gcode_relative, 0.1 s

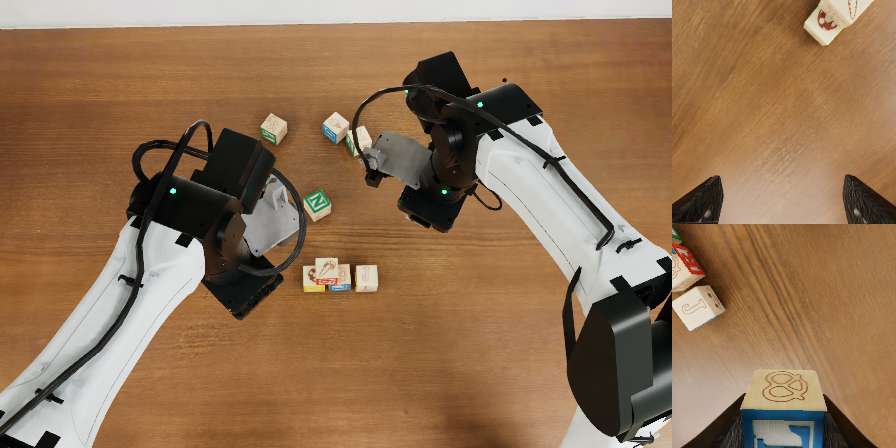R 358 -98 135, 9 11 -99, 87 -48 3, 30. L 266 134 149, 11 -5 -99, -73 -68 -5, 66. Camera 18 45 888, 39 -4 -92, -3 -100 3

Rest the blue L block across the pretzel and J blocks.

T1 G91 G1 X-7.9 Y11.7 Z-0.5 A-0.1 B0.0 C3.9 S19.7
T2 G91 G1 X-3.8 Y14.1 Z-1.2 A-0.5 B-0.2 C3.7 S66.0
